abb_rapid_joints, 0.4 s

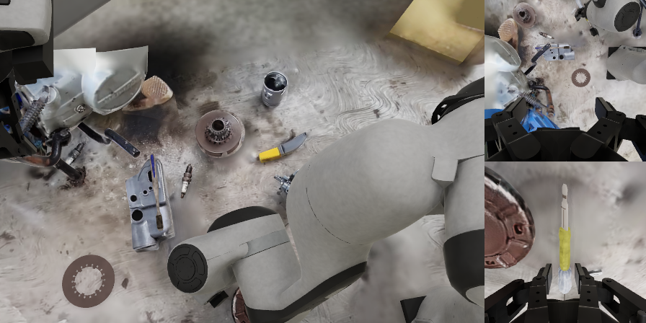R joints 52 21 15 -139 -38 138 -66, 200 46 22, 20 -35 -91, 86 52 -1, 30. L joints 0 -43 0 -125 0 82 45, 299 304 521, 0 -1 -100, -100 2 0, 85. Camera 0 104 1019, 37 -6 -93, -17 -99 0
T_ROB_R: MoveAbsJ [51.9,21.0,14.9,-139.2,-38.3,137.8,-66.3], vmax, fine, tool0;
T_ROB_R: g_MoveTo 29.9;
T_ROB_L: MoveAbsJ [-0.3,-43.3,-0.5,-125.0,-0.5,81.8,45.1], vmax, fine, tool0;
T_ROB_L: g_MoveTo 84.9;

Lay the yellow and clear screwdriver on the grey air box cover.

T_ROB_R: MoveAbsJ [52.0,20.7,14.9,-139.2,-38.2,137.6,-66.5], vmax, fine, tool0;
T_ROB_R: g_MoveTo 30.1;
